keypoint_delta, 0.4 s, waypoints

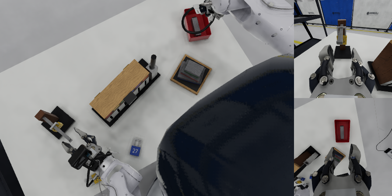R 205 816 454, -6 94 34, 99 1 16, 42. L -260 918 45, -78 0 62, 62 0 78, 52. Camera 1023, 0 98 19, 100 0 0

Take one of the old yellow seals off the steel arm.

R500500500505501501496500499 L460500530497500496503500503
